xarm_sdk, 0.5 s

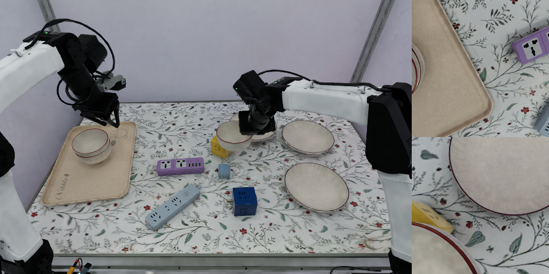R 425 -111 124, 51 6 -86, 7 -100 -3, 7. L 352 296 220, 19 -15 -97, -32 -94 8, 39. Camera -199 12 654, 75 3 -66, 1 -100 -2
right.set_servo_cartesian([425.2, -110.7, 124.2, -178.0, -31.2, 3.0])
right.set_gripper_position(61)
left.set_servo_cartesian([351.9, 295.7, 219.6, 175.2, -13.0, -17.8])
left.set_gripper_position(356)

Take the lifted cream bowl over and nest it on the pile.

right.set_servo_cartesian([367.5, -58.9, 156.1, -174.1, -36.3, -0.4])
right.set_gripper_position(0)
left.set_servo_cartesian([314.3, 222.6, 223.8, 175.2, -12.1, -25.8])
left.set_gripper_position(365)
